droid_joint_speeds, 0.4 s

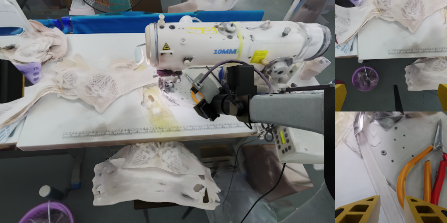R joints 1 103 50 2 -19 -38, 423 -168 38, 60 34 -72, 66 -73 19, 23. L joints 12 77 98 -83 7 12, 278 267 308, 49 -2 -87, -3 -100 1, 94. Camera 53 2 554, 55 -9 -83, -9 -99 4

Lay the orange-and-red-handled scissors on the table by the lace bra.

[0.01, 0.22, 0.15, 0.07, 0.06, 0.05, 0.77, 0.00, 0.00, 0.00, 0.00, 0.00, 0.00, 0.00]
